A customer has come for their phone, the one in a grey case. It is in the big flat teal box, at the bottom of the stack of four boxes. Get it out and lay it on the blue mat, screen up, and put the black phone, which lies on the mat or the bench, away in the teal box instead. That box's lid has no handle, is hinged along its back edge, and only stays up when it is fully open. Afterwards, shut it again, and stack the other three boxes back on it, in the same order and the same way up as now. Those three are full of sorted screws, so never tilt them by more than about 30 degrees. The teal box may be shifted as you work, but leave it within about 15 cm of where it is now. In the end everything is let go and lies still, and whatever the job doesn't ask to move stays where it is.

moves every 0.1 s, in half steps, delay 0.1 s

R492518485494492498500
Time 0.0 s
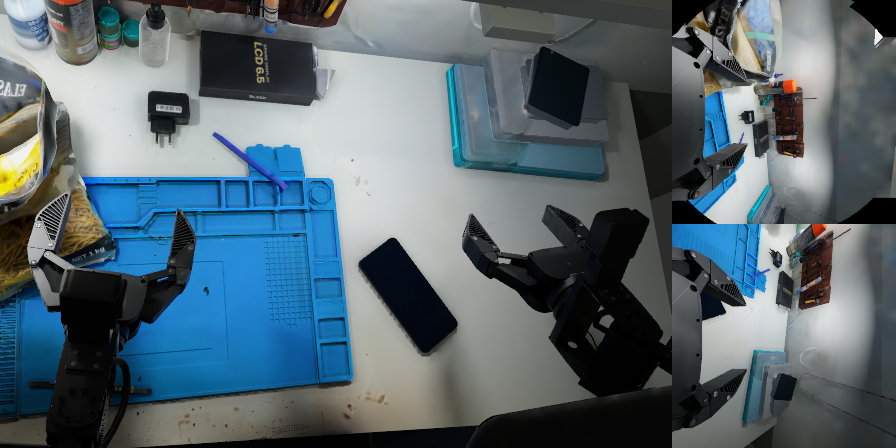C566 R608672314486560579598498518108e645653195 L493671308508528596600499492109e484644162

R485534471489484495500
R475562448482470491500e574448495
R466582433476462489500e592434504
R465596422470458488493
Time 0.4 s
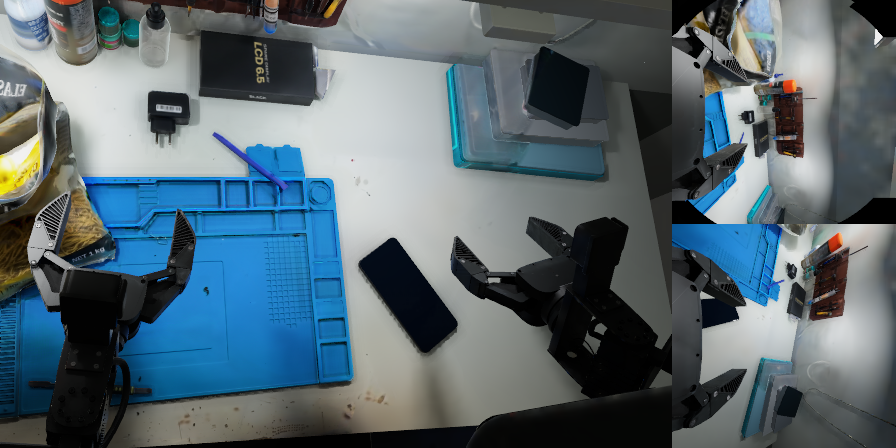C566 R604680307477567571594497533108e653647195 L493671308508528596600499492109e484644162

R463592422470458488493
R467588425473458486491
R464588426472458488494
R479554457483476493500
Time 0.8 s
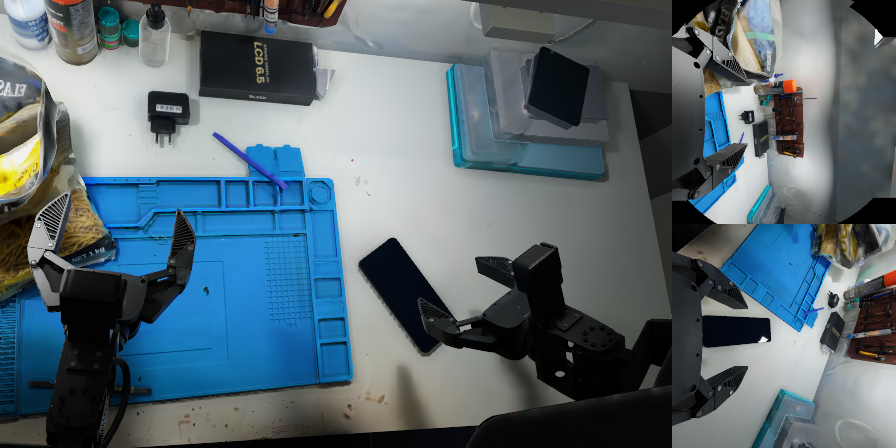C566 R597698292466581547580499560100e666638201 L493671308508528596600499492109e484644162

R495518488497492497500e516488519
R500500500e509490506
R501502496
R499502496
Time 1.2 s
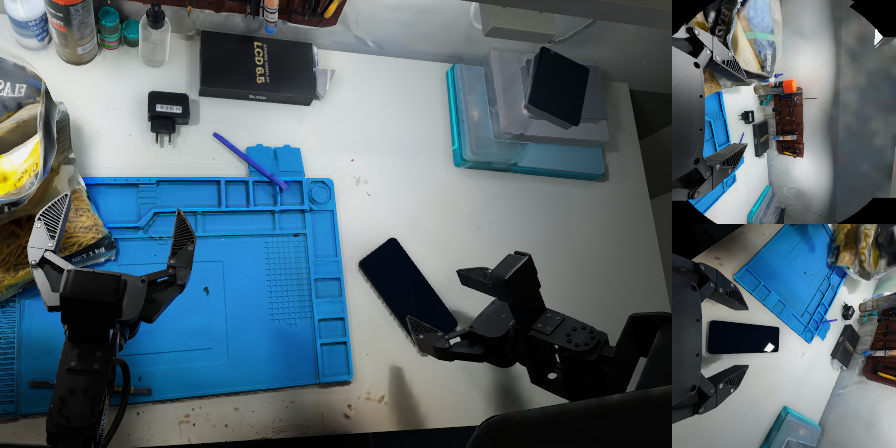C566 R595702289464584542576500565099e669635206 L493671308508528596600499492109e484644162

R499502496
hold
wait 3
R495518505500504500500
R491536512500508500500
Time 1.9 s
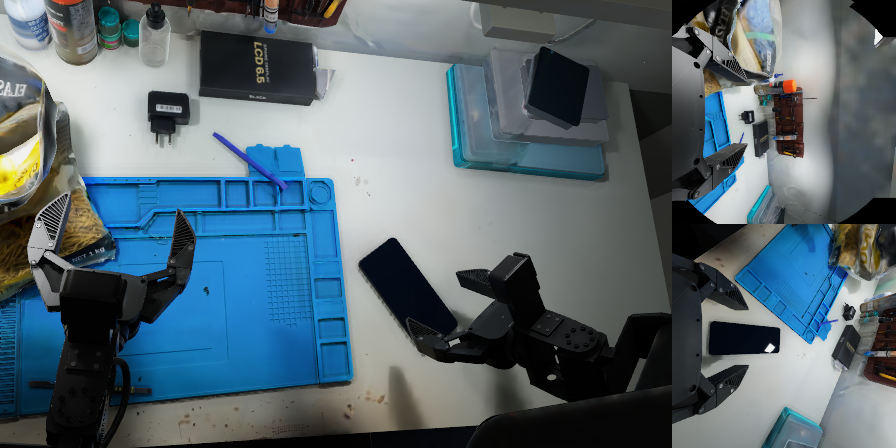C566 R595702289465584542576500565099e669636205 L493671308508528596600499492109e484644162

R490548514499508502500
R491552512499506502500
R495548505
R496542501
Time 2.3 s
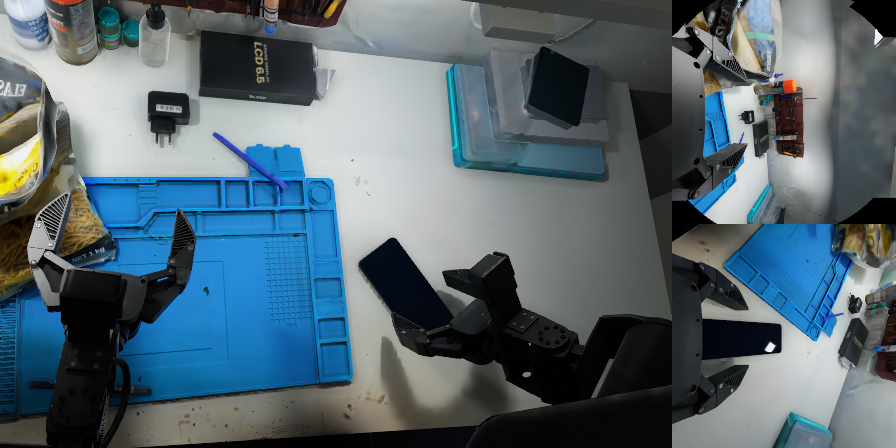C566 R594712291466584543579500561099e666639206 L493671308508528596600499492109e484644162

R498522499500500500460
R501508498499500498460
R501500502501500498462
R497498503502500501480
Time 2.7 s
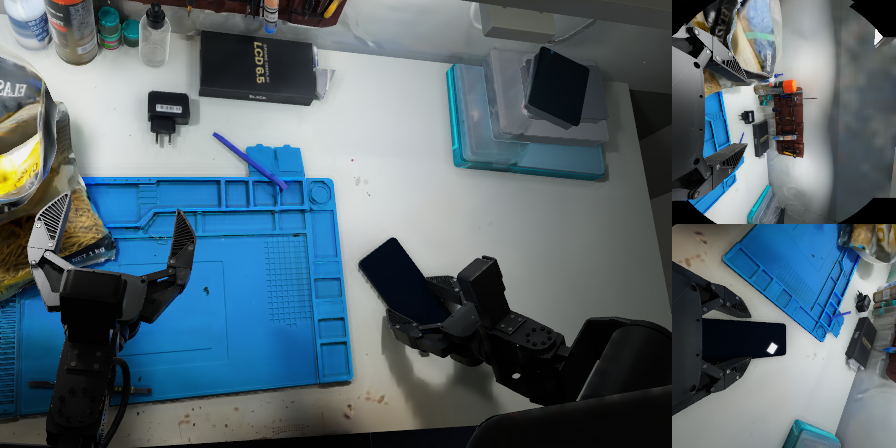C566 R593716291467584543579500561075e666640206 L493671308508528596600499492109e484644162

R501498504502500501482
R501500502500500500482
R501500502500500500482
R507478506
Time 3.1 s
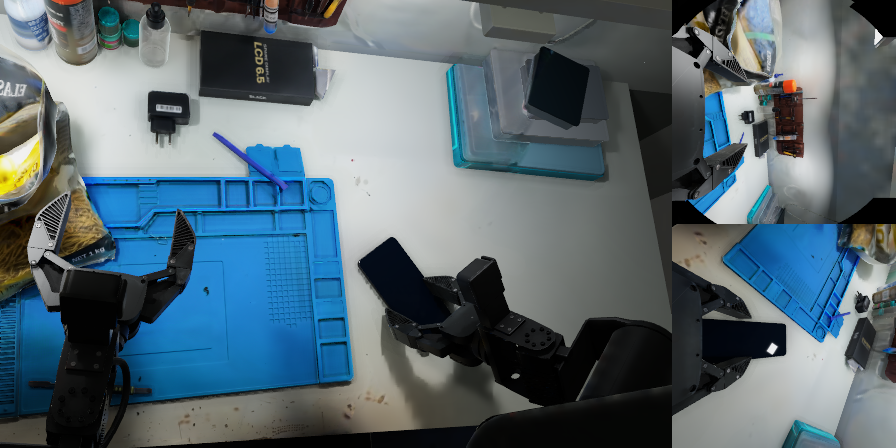C566 R593716291467584543579500561074e666640206 L493671308508528596600499492109e484644162

R512460508
R538448514
R559446520
R546468514
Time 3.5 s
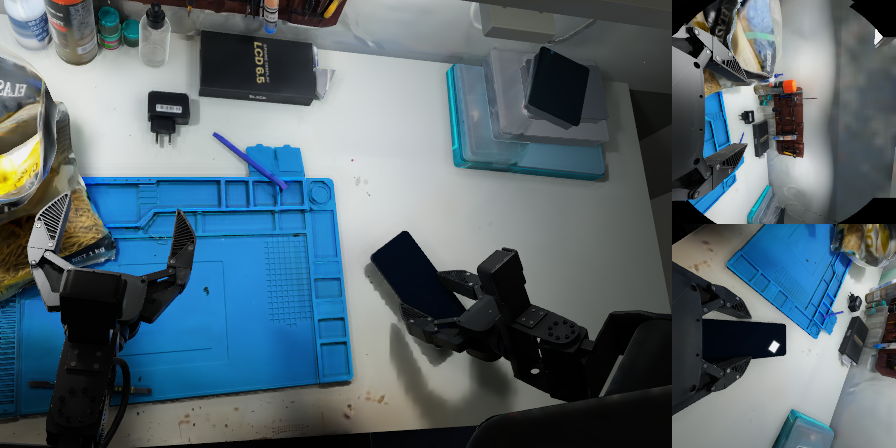C566 R598708292466584542579501562074e668637206 L493671308508528596600499492109e484644162

R517488507
R499500496
hold
hold
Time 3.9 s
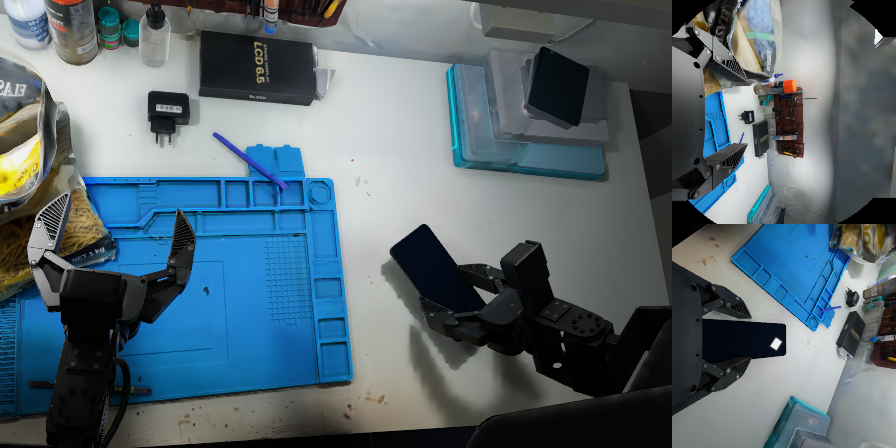C566 R602706293467584543579500561074e671634205 L493671308508528596600499492109e484644162

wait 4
R523498508
R546498514
R586502525501500498490
R609502527499498498490
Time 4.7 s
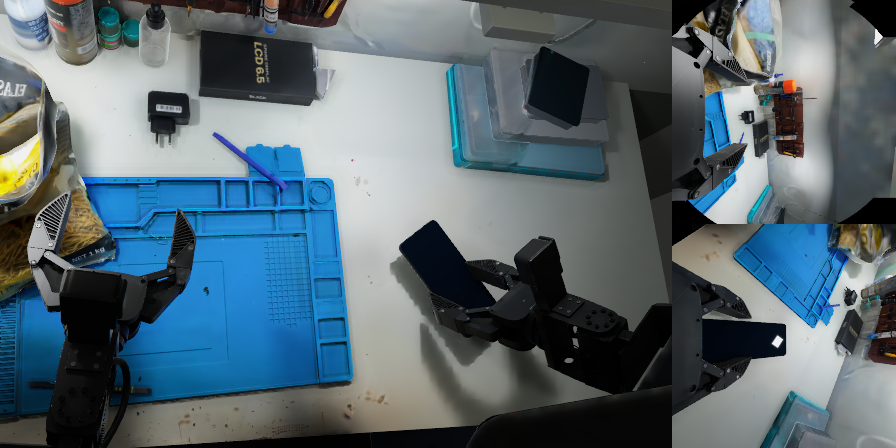C566 R607705296465583543578501562074e673629205 L493671308508528596600499492109e484644162

R626504532
R624502532499498496490
R625502530
R624502532501500498490
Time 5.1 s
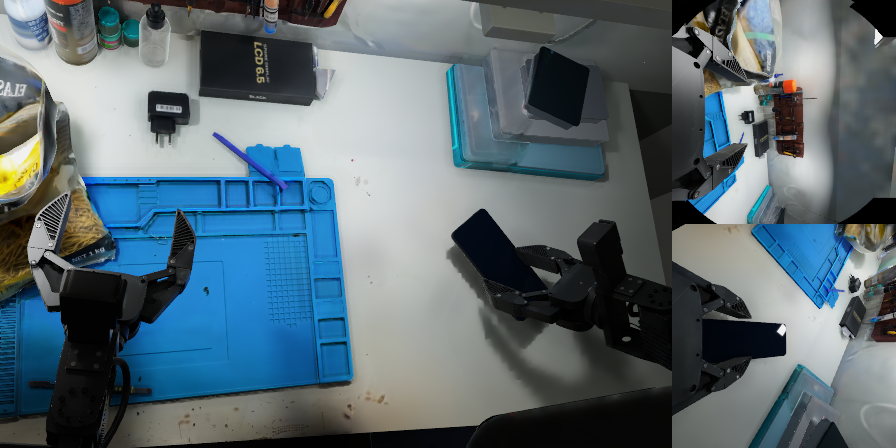C566 R629704302464584542576501564074e678618203 L493671308508528596600499492109e484644162

R624502532501500498490
R622502531499498498490
R608510529
R596518528
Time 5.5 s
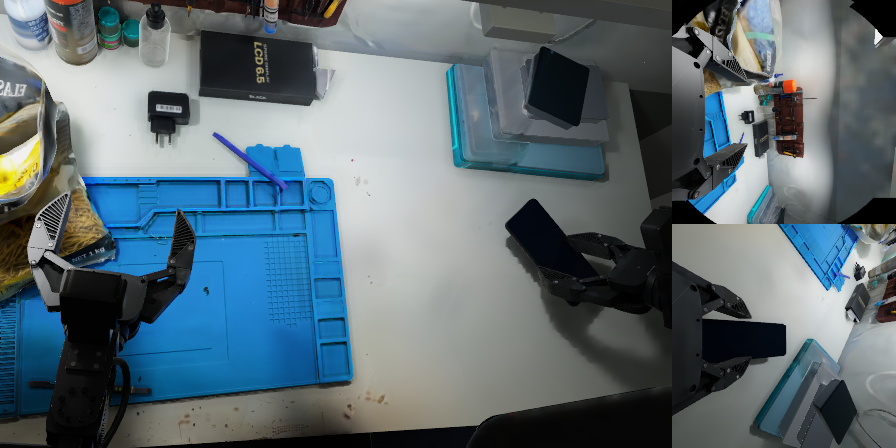C566 R651704308463584541575501566074e680614205 L493671308508528596600499492109e484644162

R556544515
R527562507
R505554497
R504532499
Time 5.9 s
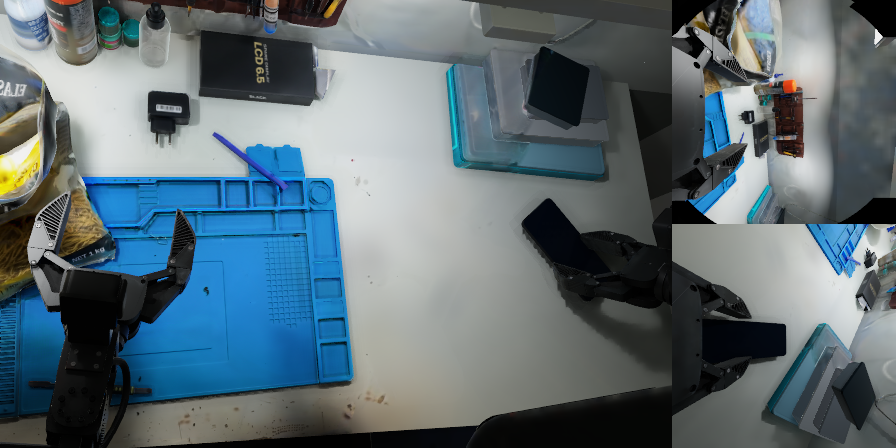C566 R661713311464584541575500566074e681614209 L493671308508528596600499492109e484644162

R501512502500500500519
R503506503500500500519
R503502503500500500516
R503504497500500500507
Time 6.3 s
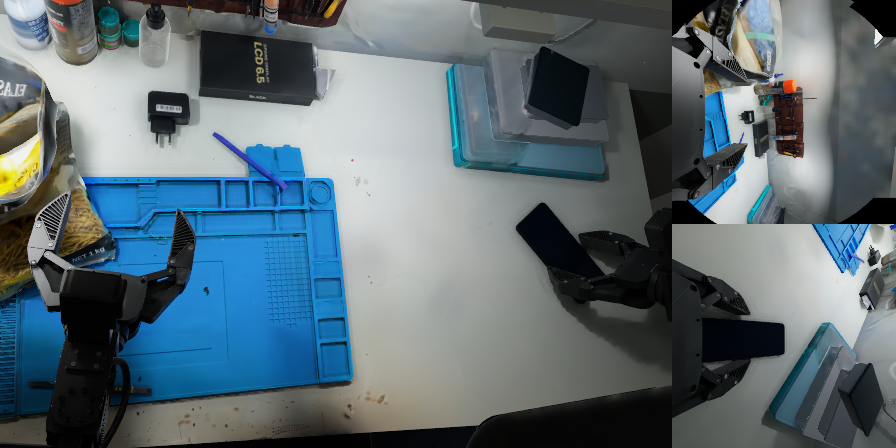C566 R661715311464584541575500566088e681615211 L493671308508528596600499492109e484644162

R503504497
R503504497
R503504497
hold
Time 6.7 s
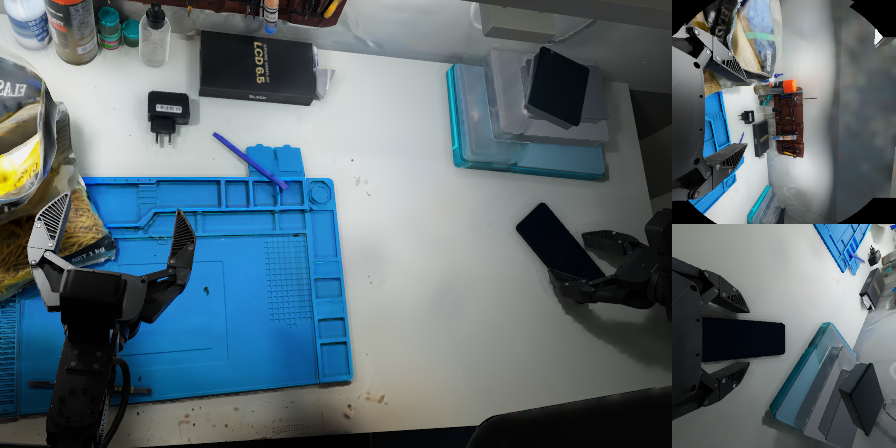C566 R661715311464584541575500566091e681615211 L493671308508528596600499492109e484644162

hold
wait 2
R505468505501498498500
R509438511501498496500
R532436544513486483483
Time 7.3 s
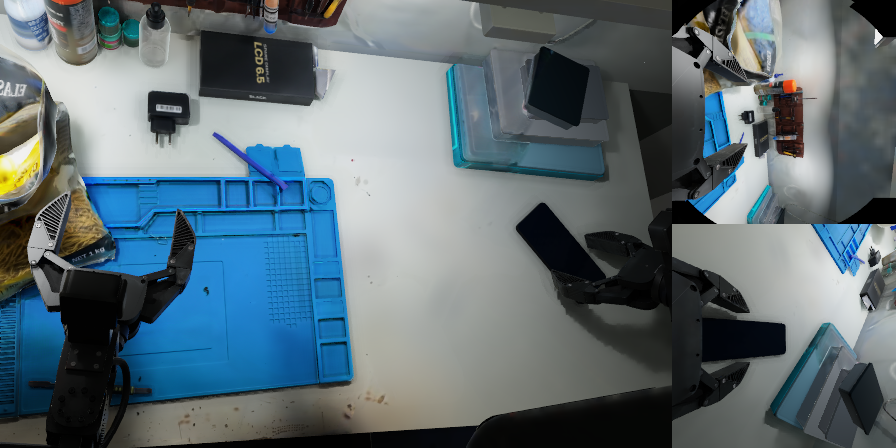C566 R662712311464584540575500567091e681614211 L493671308508528596600499492109e484644162

R553454566520476470483
R567464574522472465469
R568466578525470463477
R567470580525470461469
